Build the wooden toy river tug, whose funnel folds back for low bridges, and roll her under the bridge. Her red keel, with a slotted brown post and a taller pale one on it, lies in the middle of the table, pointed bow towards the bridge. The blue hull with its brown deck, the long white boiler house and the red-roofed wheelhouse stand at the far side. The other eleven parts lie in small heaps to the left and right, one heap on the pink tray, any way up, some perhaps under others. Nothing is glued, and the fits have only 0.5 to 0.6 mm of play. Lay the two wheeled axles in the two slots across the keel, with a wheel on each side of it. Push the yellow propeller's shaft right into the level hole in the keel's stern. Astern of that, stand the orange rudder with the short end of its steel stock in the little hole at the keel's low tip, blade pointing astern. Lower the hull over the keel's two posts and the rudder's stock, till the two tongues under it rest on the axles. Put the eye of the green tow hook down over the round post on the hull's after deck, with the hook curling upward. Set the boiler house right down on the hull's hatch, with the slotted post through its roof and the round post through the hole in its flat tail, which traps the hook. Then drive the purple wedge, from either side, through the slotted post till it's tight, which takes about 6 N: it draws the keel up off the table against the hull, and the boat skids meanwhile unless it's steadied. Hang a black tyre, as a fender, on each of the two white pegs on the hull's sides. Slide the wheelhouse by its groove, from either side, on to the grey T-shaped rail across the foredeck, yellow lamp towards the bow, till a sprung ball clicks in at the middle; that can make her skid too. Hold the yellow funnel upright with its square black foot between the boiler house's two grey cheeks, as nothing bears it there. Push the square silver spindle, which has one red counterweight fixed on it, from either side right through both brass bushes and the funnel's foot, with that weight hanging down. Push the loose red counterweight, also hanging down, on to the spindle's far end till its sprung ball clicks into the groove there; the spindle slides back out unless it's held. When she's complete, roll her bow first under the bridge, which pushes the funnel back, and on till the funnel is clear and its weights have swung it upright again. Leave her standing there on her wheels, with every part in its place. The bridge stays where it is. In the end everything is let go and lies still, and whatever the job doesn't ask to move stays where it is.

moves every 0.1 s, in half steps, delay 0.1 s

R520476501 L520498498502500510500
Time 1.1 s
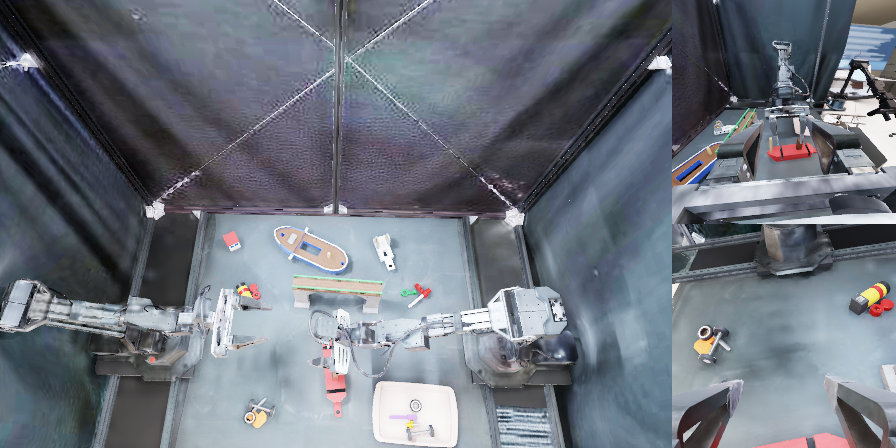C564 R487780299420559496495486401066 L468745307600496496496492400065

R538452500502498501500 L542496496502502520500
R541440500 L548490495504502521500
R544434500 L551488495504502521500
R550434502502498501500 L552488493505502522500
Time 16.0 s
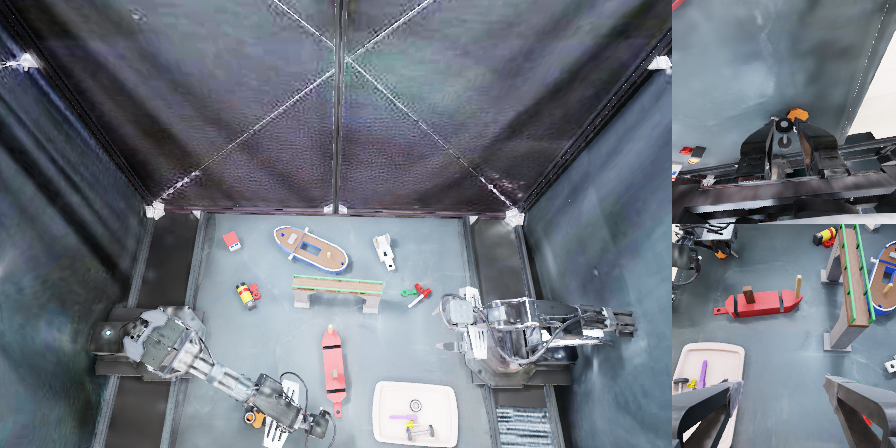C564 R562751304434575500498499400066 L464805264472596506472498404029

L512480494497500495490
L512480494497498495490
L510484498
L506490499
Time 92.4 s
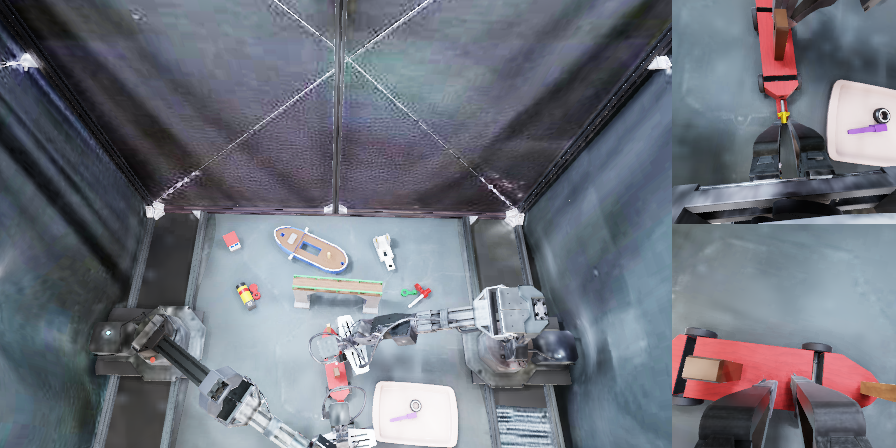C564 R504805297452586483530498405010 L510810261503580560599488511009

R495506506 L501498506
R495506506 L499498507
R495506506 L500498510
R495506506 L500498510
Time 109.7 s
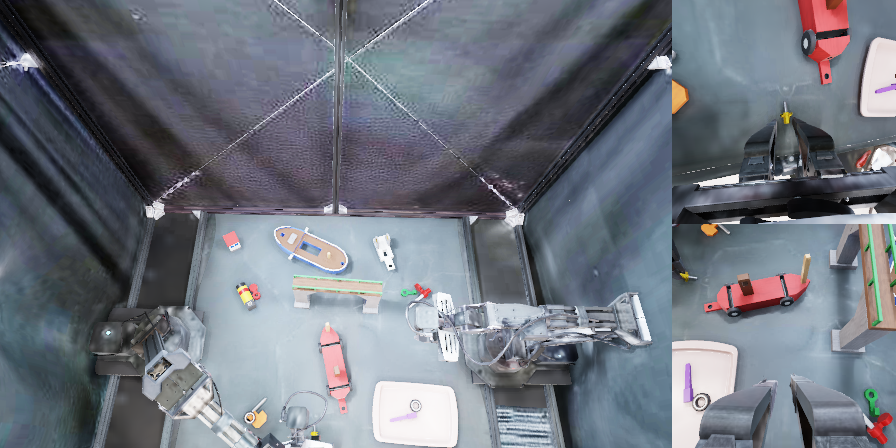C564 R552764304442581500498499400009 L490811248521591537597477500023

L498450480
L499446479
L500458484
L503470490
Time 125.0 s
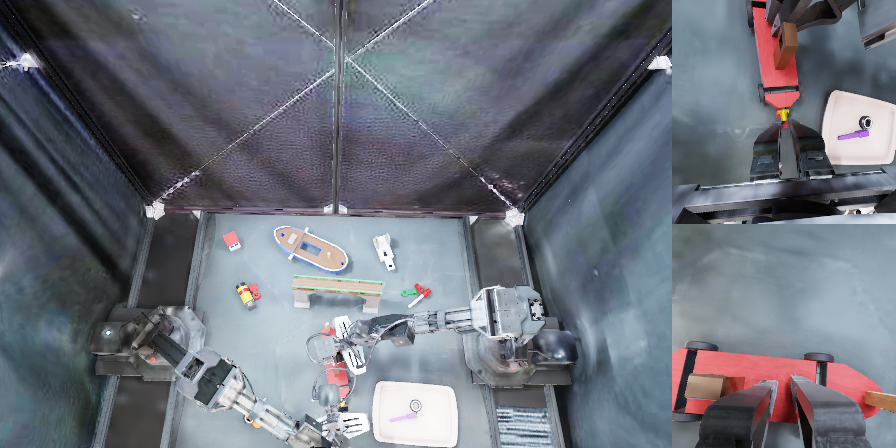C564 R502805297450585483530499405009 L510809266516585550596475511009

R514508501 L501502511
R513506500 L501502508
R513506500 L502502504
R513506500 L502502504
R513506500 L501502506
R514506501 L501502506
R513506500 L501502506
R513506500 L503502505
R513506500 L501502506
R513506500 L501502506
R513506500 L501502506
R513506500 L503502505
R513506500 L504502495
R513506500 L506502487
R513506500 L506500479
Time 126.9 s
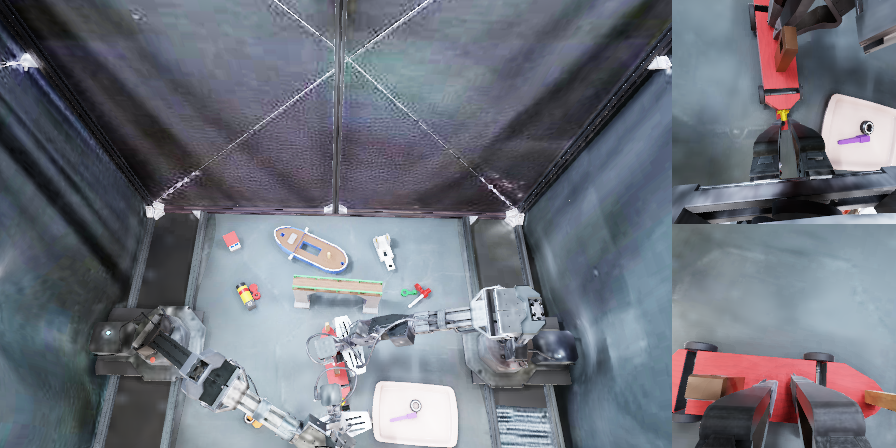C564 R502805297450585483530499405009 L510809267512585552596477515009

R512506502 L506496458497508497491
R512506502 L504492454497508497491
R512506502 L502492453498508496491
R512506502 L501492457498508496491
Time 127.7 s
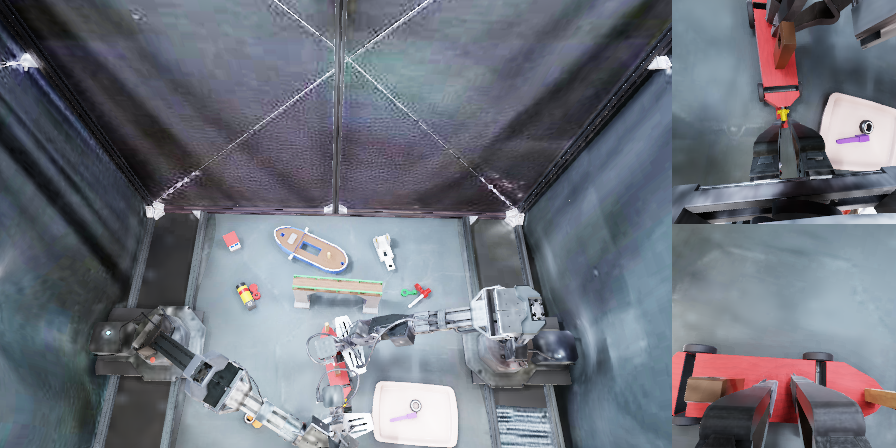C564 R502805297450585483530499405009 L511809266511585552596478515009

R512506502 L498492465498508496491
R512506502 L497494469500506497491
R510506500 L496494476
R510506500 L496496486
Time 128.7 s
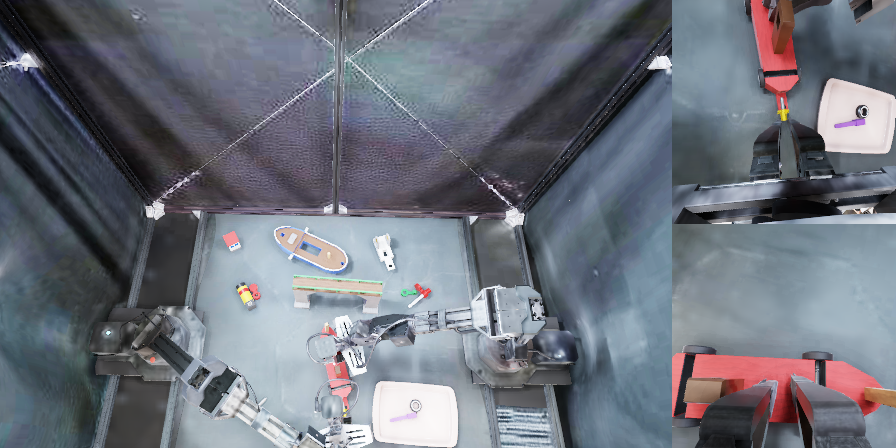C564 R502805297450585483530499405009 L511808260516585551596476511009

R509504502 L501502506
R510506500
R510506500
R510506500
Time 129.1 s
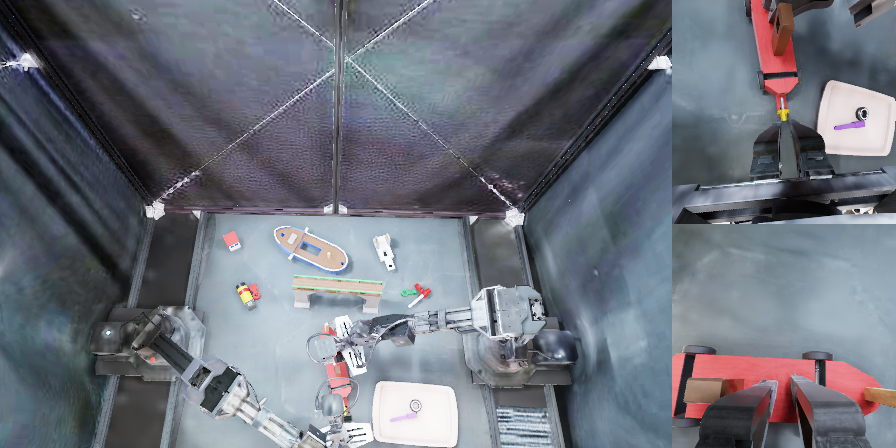C564 R502805297450585483530499405009 L511808261515585551596476512009

R510506500
R510506500 L503502500499498502491
R510506500 L506502499499494502491
R510506500 L509502502500492500491
R510506500 L509504502500492500491
R510506500 L506508505
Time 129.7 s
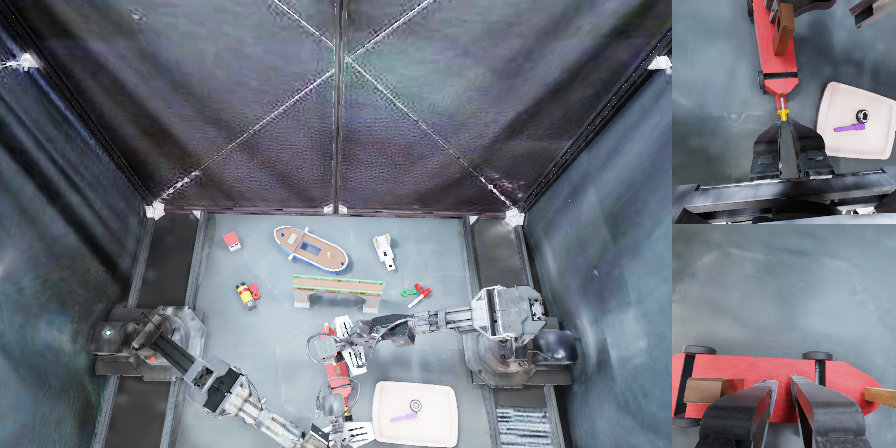C564 R502805297450585483530499405009 L512808261513585551596477515009

R510506500 L503510505
R510506500 L502508504
R510506500 L502506501
R510506500 L500506500
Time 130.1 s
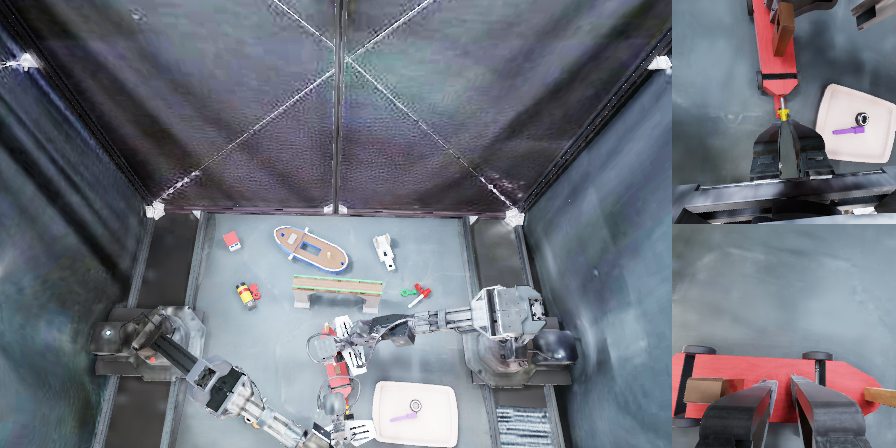C564 R502805297450585483530499405009 L513809262512585551596476517009

R510506500 L499506502
R510506500 L500506500
R510506500 L499506502
R510506500 L499506502
R510506500
R510506500 L499500504
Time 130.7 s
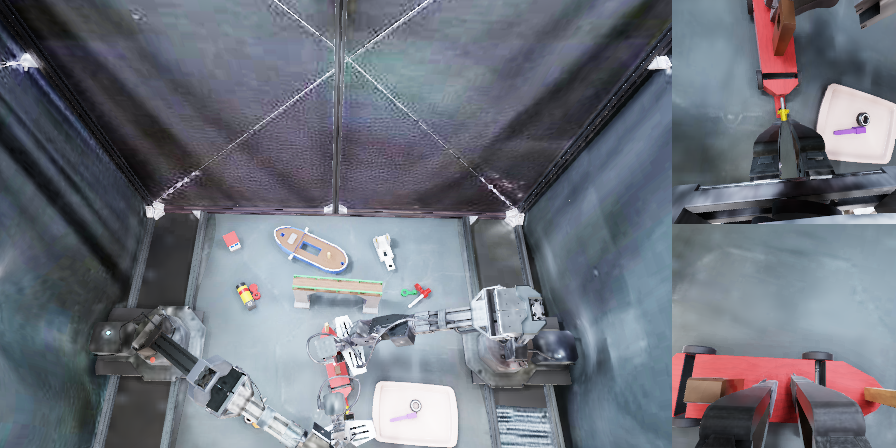C564 R502805297450585483530499405009 L513809262512585551596476517009

R510506500 L499500507
R510506500 L498498506
R510506500 L499498507
R510506500 L498496506
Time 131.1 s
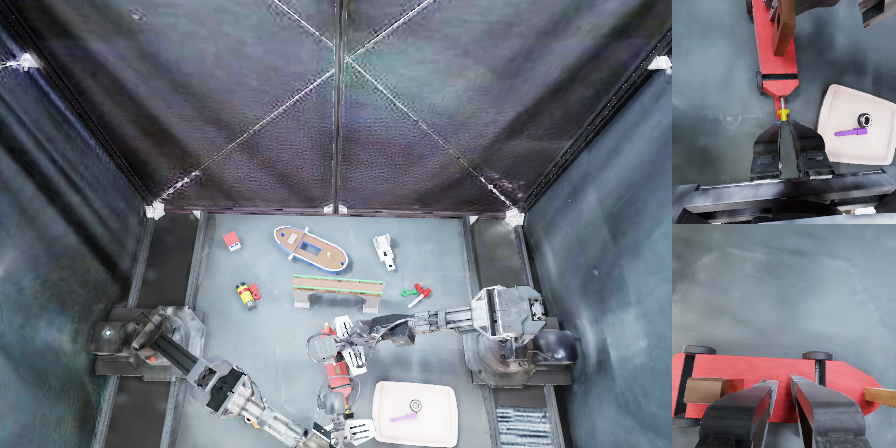C564 R502805297450585483530499405009 L513810262512585551596476516009

R510506500 L496496502
R510506500 L495494503
R510506500 L495492503
R510506500 L496492505
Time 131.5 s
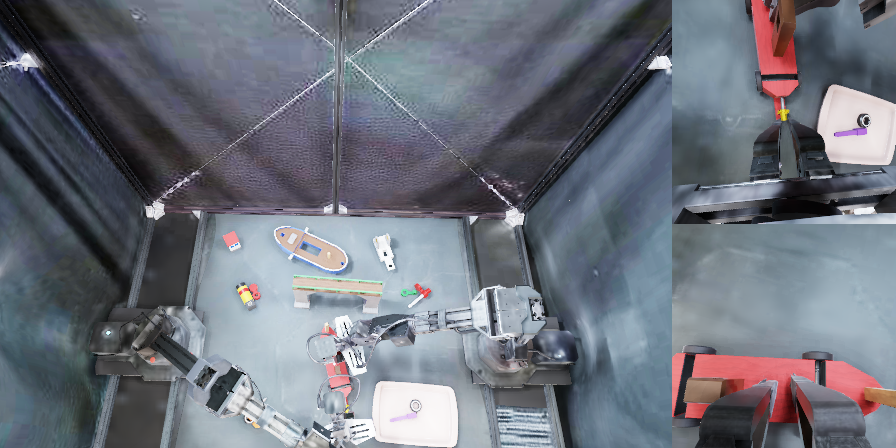C564 R502805297450585483530499405009 L513810262513585551596476516009

R510506500 L498490506
R510506500 L499490504
R510506500 L502492504
R510506500 L499494507
R510506500 L498498506
R510506500 L496498505
R510506500 L493498505
R510506500 L495496506
R510506500 L497494507
R510506500 L495494509
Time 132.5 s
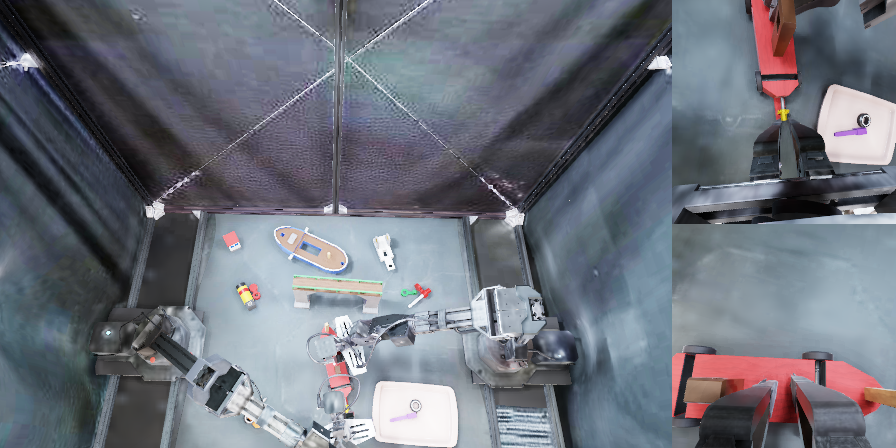C564 R502805297450585483530499405009 L513810262513585551596476516009

R510506500 L494494513
R510506500 L494494513
R510506500 L496494512
R510506500 L496494512
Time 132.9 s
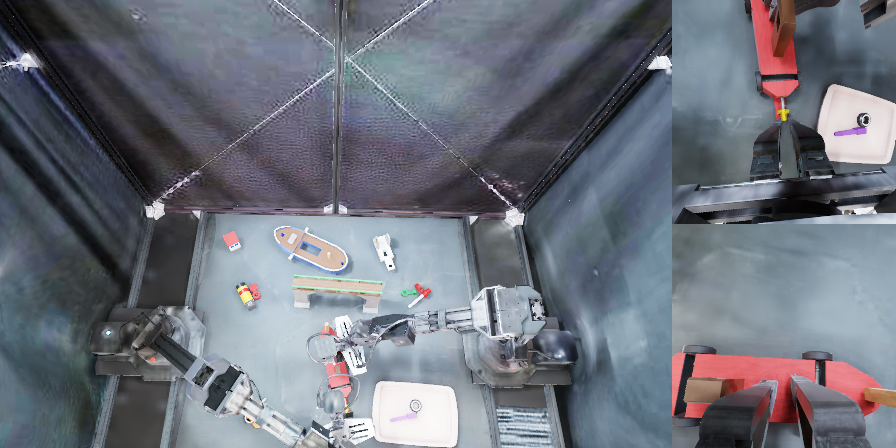C564 R502805297450585483530499405009 L513810262514585550596475516009

R510506500 L496494512
R510506500 L497494510
R510506500 L498496512
R508506499 L501496508
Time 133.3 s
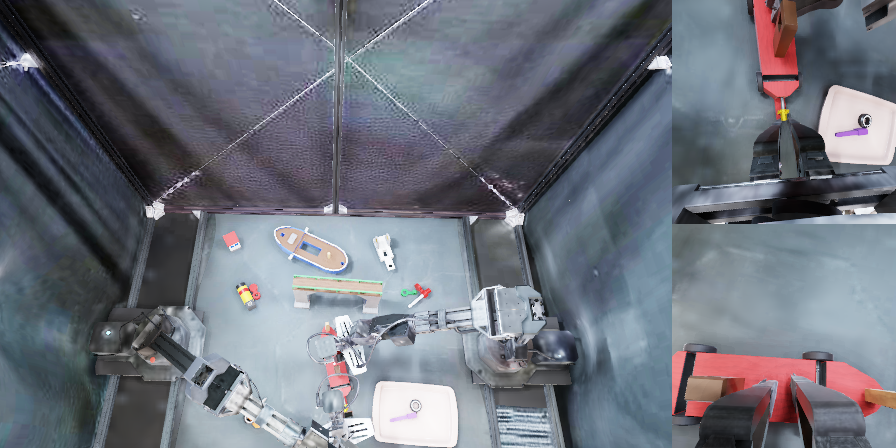C564 R502805297450585483530499405009 L512810263513585550596476516009

R508506499 L501496508
R508506499 L502496510
R510506498 L504496508
R510506498 L502498507
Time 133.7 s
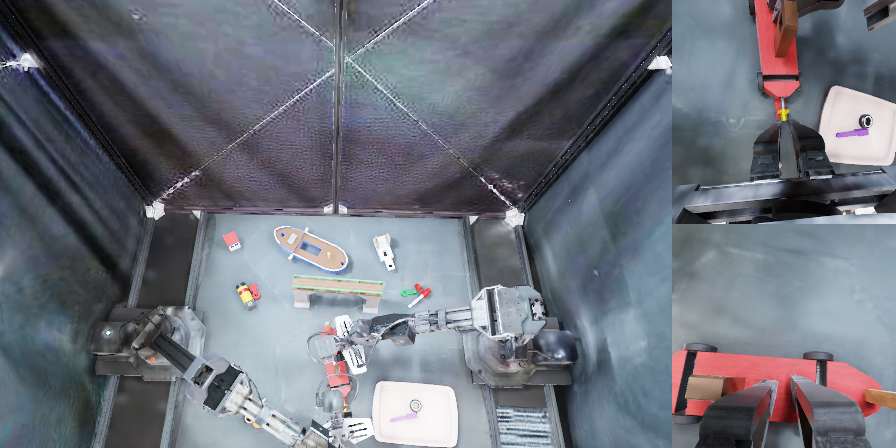C564 R502805297450585483530499404009 L512810263512585550596477516009

R510506498 L502496507
R510506498 L505496507
R510506498 L505496507
R510506498 L503500505
R508506496 L503498505
R509508495 L502500504
R509506495 L502500504
R508504496 L502500504
R508504496 L503498503
R509506495 L503498503
R509508495
R509506495
R509506495
R509506495
R508506496
R508506493
R508506493
R508506493
R508508493 L503498497497502500491
R508510493 L503498493496502499491
R508510493 L502498491
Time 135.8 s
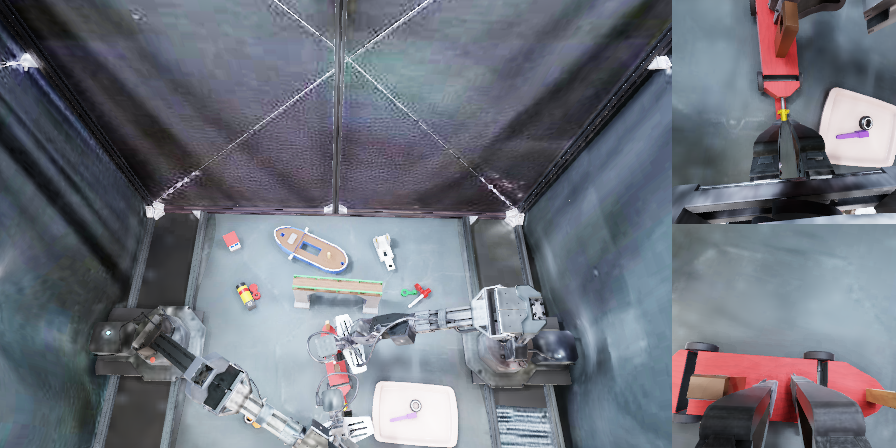C564 R502805298450585484529499404009 L511810263512585551596477517009

R508508493 L502498494
R508508493 L499498492
R508508493 L499498492
R508508493 L498498496
R508508493 L498498499
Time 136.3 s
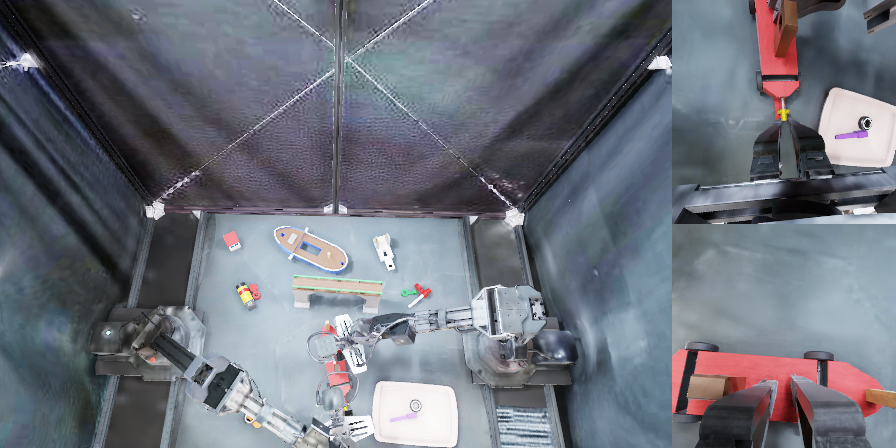C564 R502805298450585484529499404009 L512810264512586550596477517009

R508508493 L497500500
R508508493 L499500502
R508508493 L496500502
R508508493 L496500502
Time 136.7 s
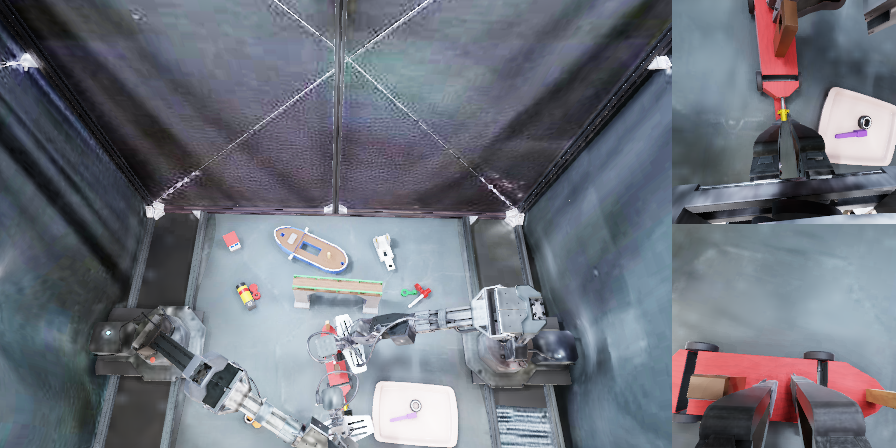C564 R502805298450585484529499404009 L512810264513586549596476516009

R508508493 L496498502
R508508493 L497496503
R508508493 L499496502
R508508493 L500496503
R508508493 L502498504
R508508493 L502500504
R508508493 L500502503
R508508493 L499502502
R508508493 L497502503
R508508493 L497500503
R508508493 L496500502
R508508493 L498498506
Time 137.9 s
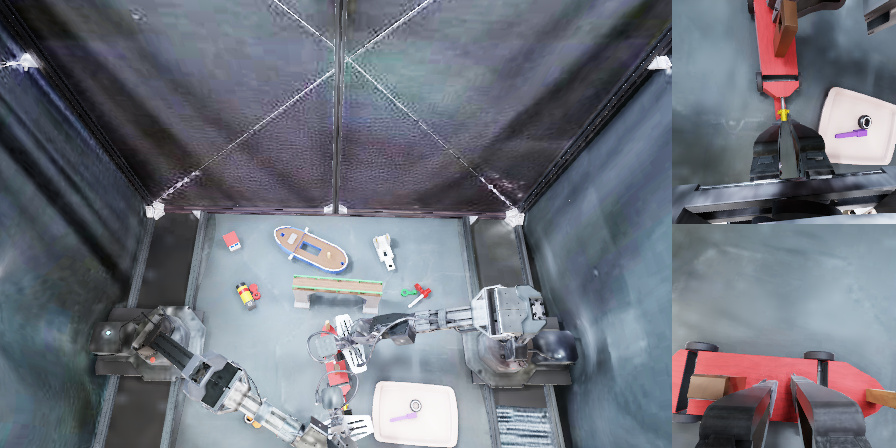C564 R502805298450585484529499404009 L512810264513586549596476516009

R508508493 L498500509
R508508493 L497500513
R508508493 L497500510
R508508493 L500498510
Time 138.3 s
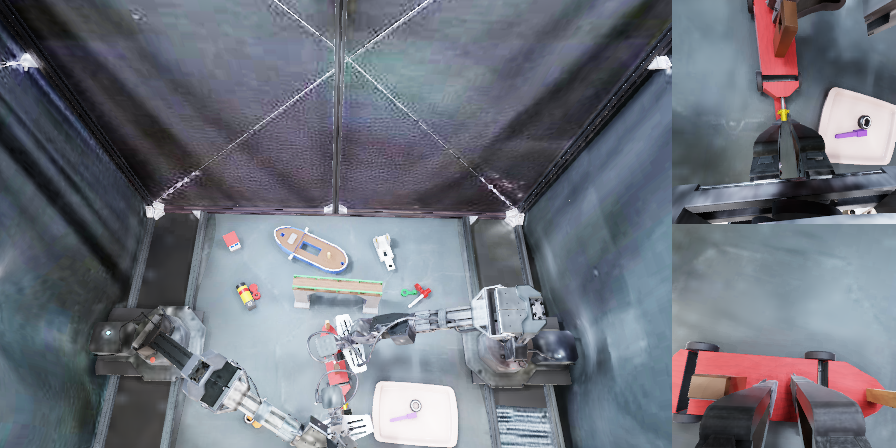C564 R502805298450585484529499404009 L511810264514586548596476516009

R508508493 L498500509
R508508493 L498500509
R508508491 L499500507
R508508491 L498502506
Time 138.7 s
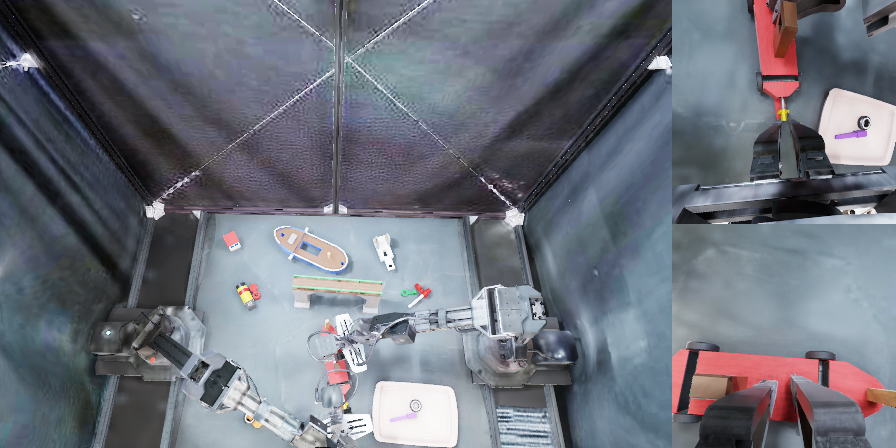C564 R502805298450585484529499404009 L511810264514586548596476516009

R508508491 L498502506
R508508491 L499500504
R508508491 L501500506
R508506491 L498502506
R508508491 L498500506
R508506491 L499500504
R508508491 L499500504
R508508491 L498502506
R508506491 L497502503
R508508491 L499500504
R506506489
R509508489 L499500504
R509508489
R506506489
R509508489
R509508489 L500502497
R506506489 L501500493
R506506489 L501500493
R509508489 L501502493
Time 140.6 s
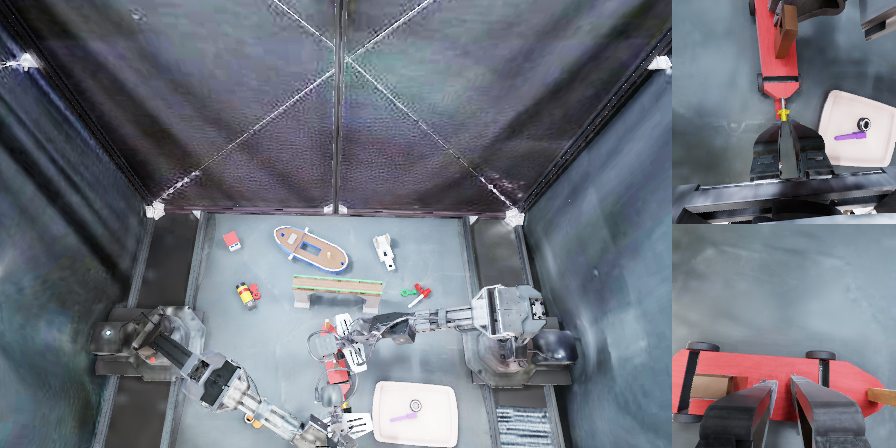C564 R502805299450585484529499404009 L511809265512586549596477517009

R509508489 L503504487
R506508489 L503502477
R506506489 L500502474500506497492
R506508489 L499504476498506499492
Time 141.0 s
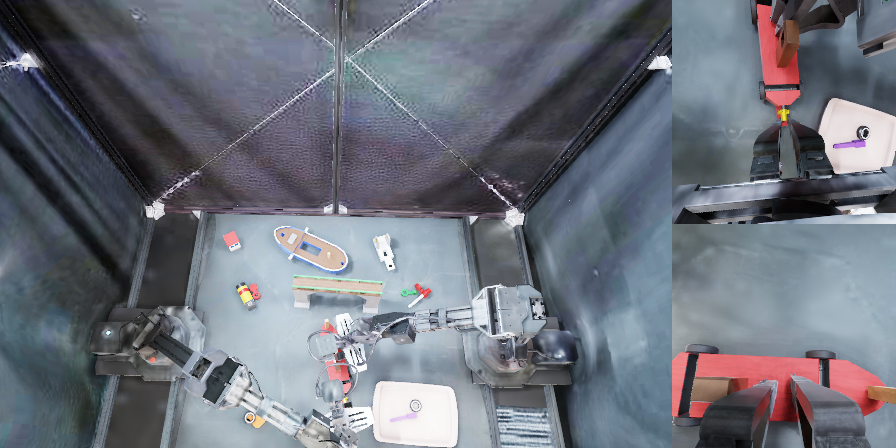C564 R502805299450585484529499404009 L511809268510586550596478519009

R506506489 L498504477498506499492
R506508489 L496504479498506499492
R506508489 L498502477498506496492
R506508489 L495502478498506499492
R506508489 L499500479497506497492
R506508489 L501498480497506497492
R506508489 L500502477498506499492
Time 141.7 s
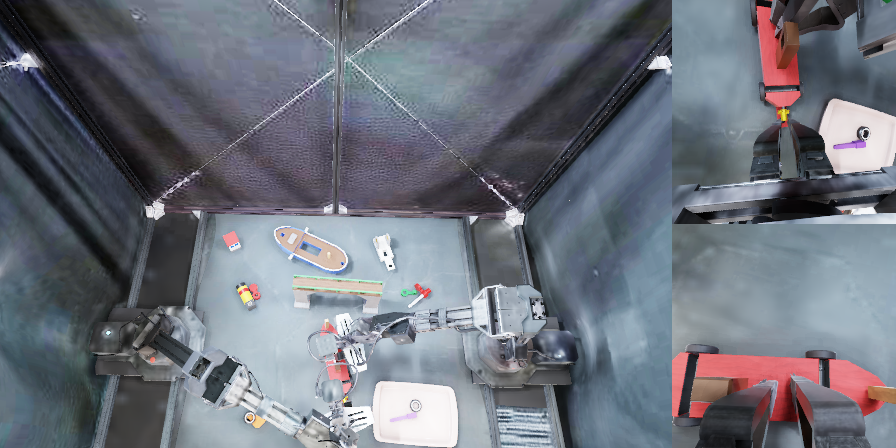C564 R502805299450585484529499404009 L511809268511586550596477519009

R506508489 L505500478497506497492
R506508489 L504502480497506497492
R506508489 L502508478497506497492
R506508489 L499506479497506497492
R506508489 L496508479
R506508489 L495504478
R506508489 L494502479
R506508489 L496502479
R506508489 L498502477
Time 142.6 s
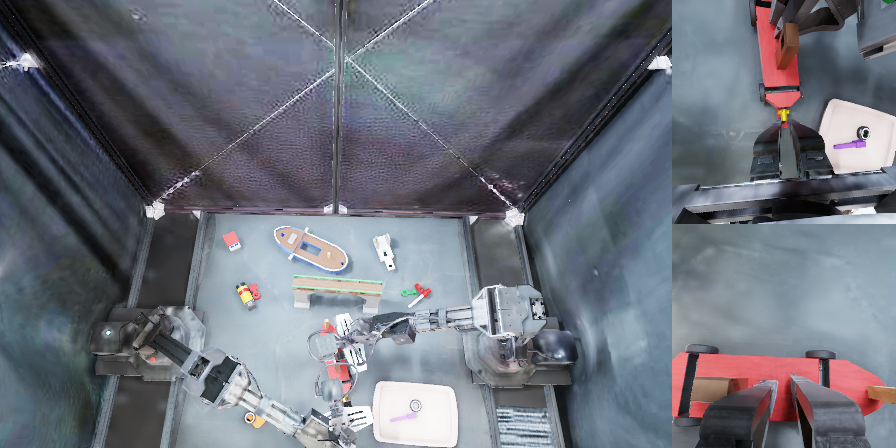C564 R502805299450585484529499404009 L511809269511586550596477518009

R506506489 L498502480
R506508489 L497502485
R506506489 L499504486
R507508488 L498502483
R506508489 L498502483
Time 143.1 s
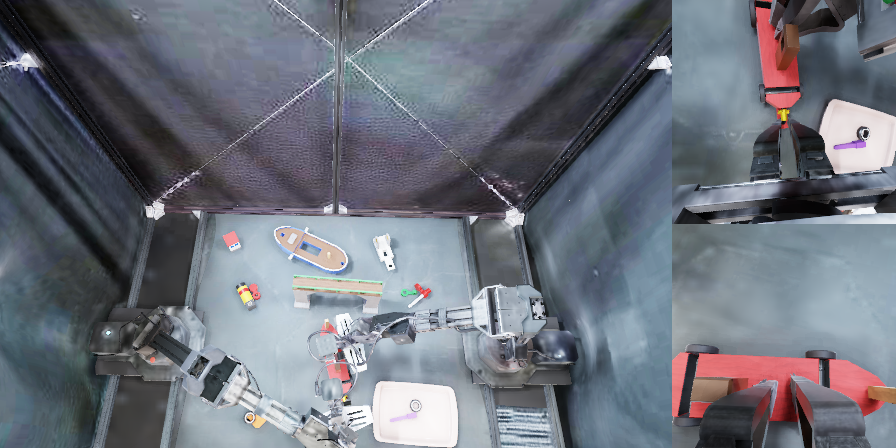C564 R502805299450585484529499404009 L511809269511586550596477518009

R506506489 L498504483
R506508489 L498504483
R506508489 L498504483
R506508489 L498504483
R507508488 L498502483
R506508489 L497504485
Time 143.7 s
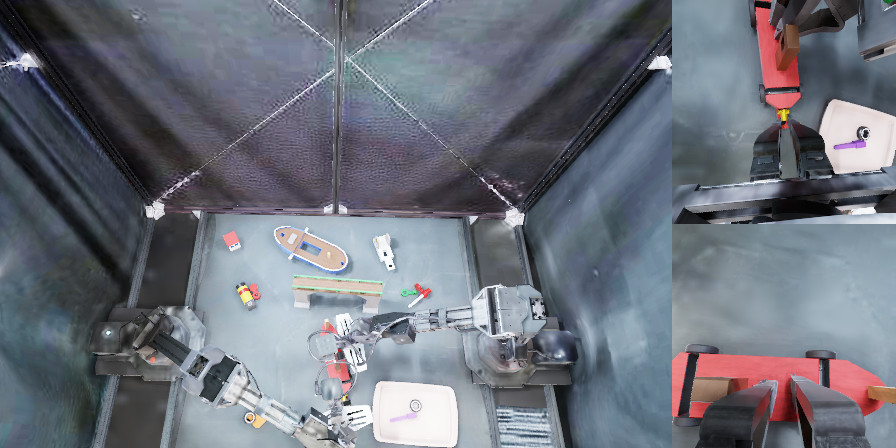C564 R502805299450585484529499404009 L511809269512586549596477518009

R506506489 L499502486
R507508488 L499502486
R506506489 L499502486
R504506488 L499502486
R506506489 L499502486
R506508489 L499502486
R506506489 L499502486
R506508489 L499502486
R506506489 L499502489
R506508489 L497502487
R506508489 L498502493500500500492
R506508489 L499502502
R506506489
R506508489 L499502504500498500492
R506506489 L497504510
R506508489 L498504512
R506506489 L498502509
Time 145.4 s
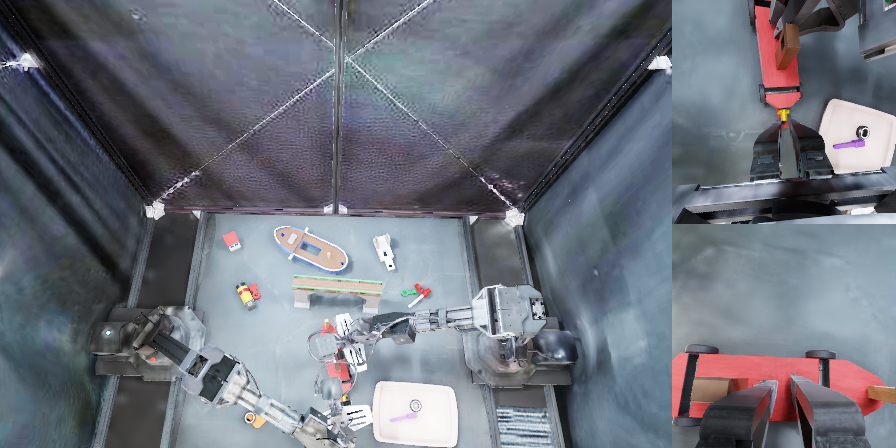C564 R502805299450585484529499404009 L511809269513586549596476517009

R506506489 L498502509
R506506489 L498502509
R506506489 L498502509
R506508489 L498502509
R507508488 L498502509
R506508489 L498502509
R506506489 L498502509
R506508489 L498502509
R506508489 L501502508
R506506489 L501502506
R506506489 L499502507
R506506489 L499502507
R506508489 L501502506
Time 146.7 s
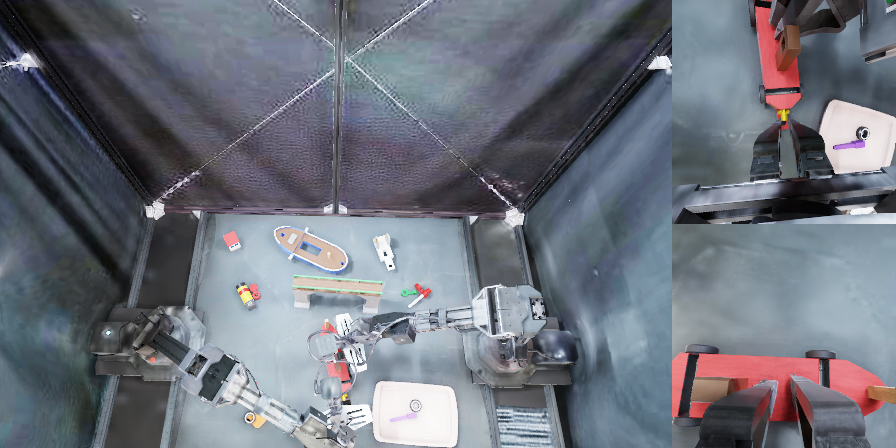C564 R502805299450585484529499404009 L511809269513586549595476518009

R506506489 L502500504
R506508489
R506506489
R506506489
R506506489
R506508489
R506506489
R504506488
R506506489
R506508489
R505506491
R505504494
R503504497
R501502498
L499502502500500500514
R503504497 L499502502500498500514
L500500500500500500510
L496500486
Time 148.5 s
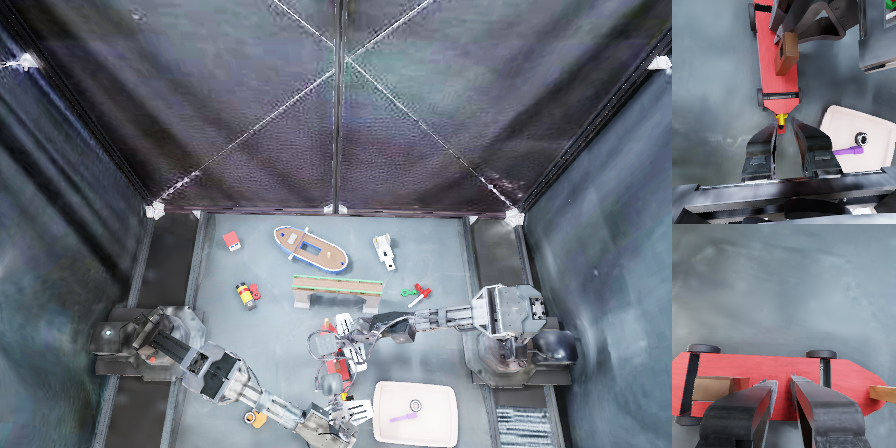C564 R502805299450585484529499404009 L512810272511586549595476520020

R501504496 L496500486
R501504496 L496500486
R501504496 L496500486
R505492497 L496500486
R510482498 L496500489
R516460500 L495490483
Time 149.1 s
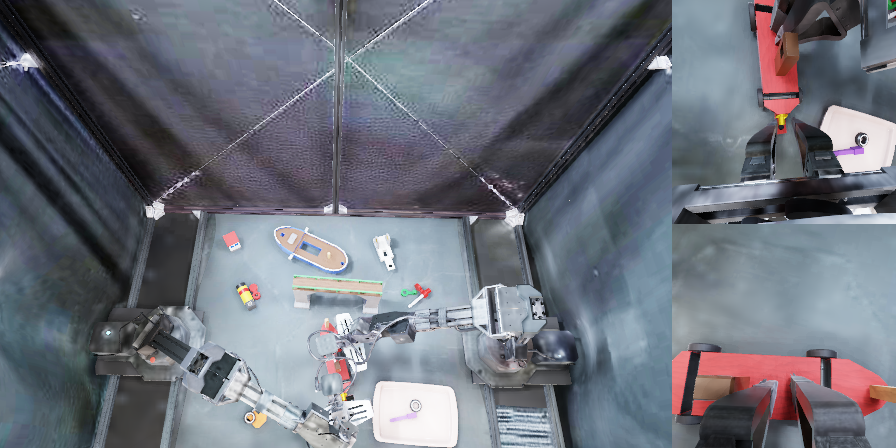C564 R503805299451586483530499405009 L511810272511586549595476520021

R519438505 L496480479
R516412505499502507500 L497466475
R515400510500506513500 L502454468
R512408510500506513500 L502456468495502496500
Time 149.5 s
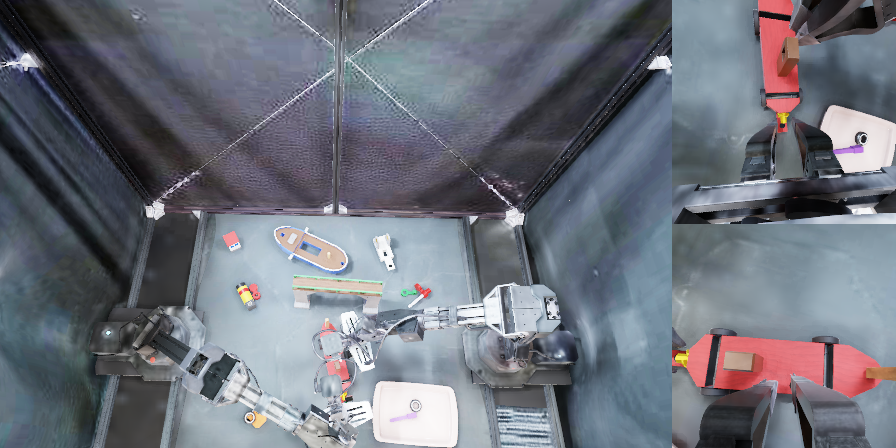C564 R508798298453587483531498405009 L510807271510586551595477520021

R525396510500510516500 L510440488492498491500
R537380509499512520500 L516422505489496488500
R545384508499514517500 L514424514491502492508
R551404507499514514500 L509440518490508500508
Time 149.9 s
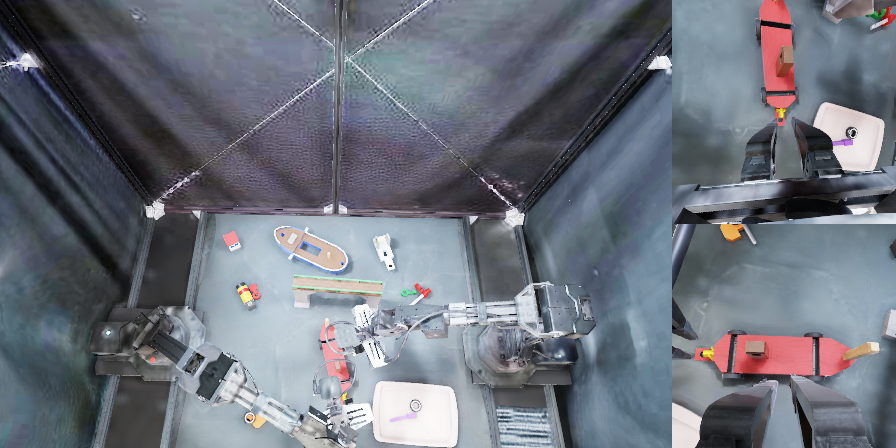C564 R514782299447583485526500404009 L511800270511586549595477520023

R553420507498512512500 L504460521492512507505
R561434508499512507500 L497472516492516509500
R566448507499514504500 L492478509493520512500
R572456507499516504500 L491482505491522514500
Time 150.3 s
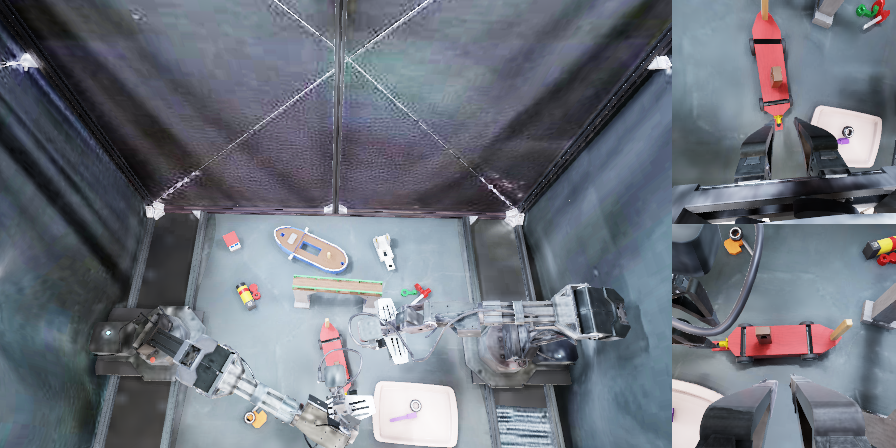C564 R524770301443581489519500402009 L510796274509588547598483512029

R575466506500516503500 L492482504491522514500
R577478503499514502500 L492482507493522512500
R577484503500514500500 L492482507491520511500
R548488501499510502500 L497482503493512505500
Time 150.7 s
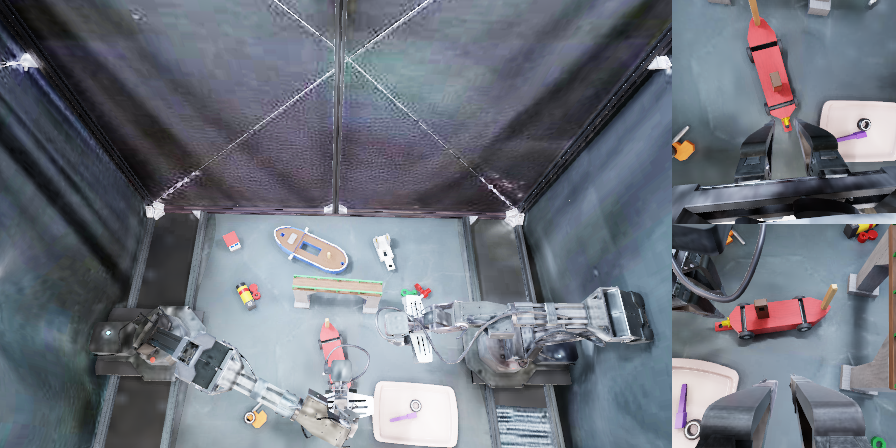C564 R539767302443582494509499400009 L508797275505590543600495498029

R547490505500510503500 L497482500492514507500
R561492508500514503500 L493484502491522511500
R561490508500514503500 L493482502491522511500
R533492504499508502500 L492482501490524512500
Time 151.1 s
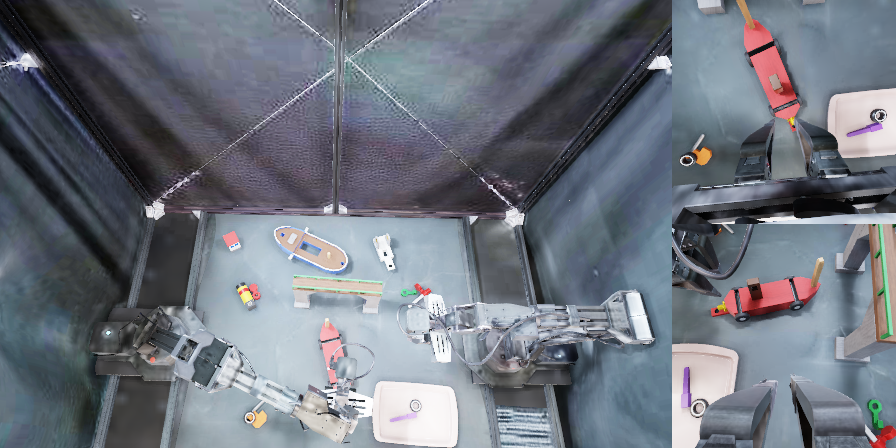C564 R550766304442582499500499400009 L507797276502591541599504486029

R509492502 L490484500487530516500
R498494499 L487486500486532517500
R494494501 L487486500486534517500
R494494501 L488486498487534516500
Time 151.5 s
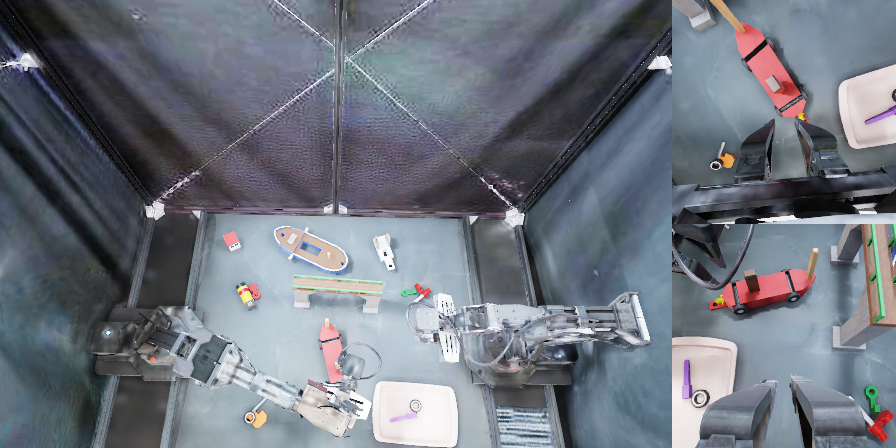C564 R553766304442582500499499400009 L505797276498593537594514469029

R494494501 L490486497486534514500
R493494499 L491486498486534514500
R494494501 L490484500484534513500
R494496501 L490484497483534515500
